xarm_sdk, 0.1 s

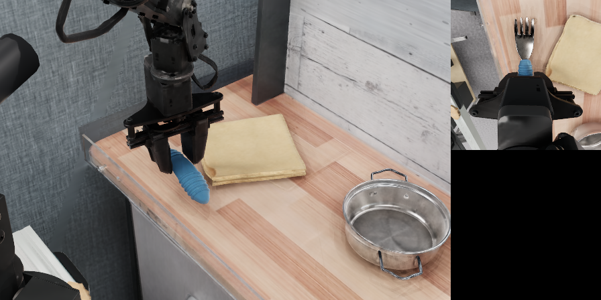R 228 128 46, 0 -1 -100, 99 -16 0, 21. Camera -57 -304 450, 49 62 -61, 78 -63 0
arm.set_servo_cartesian([227.8, 128.1, 46.3, -179.9, 0.6, 80.6])
arm.set_gripper_position(350)

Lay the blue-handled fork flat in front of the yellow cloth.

arm.set_servo_cartesian([226.3, 134.8, 42.5, -180.2, 0.3, 80.8])
arm.set_gripper_position(242)
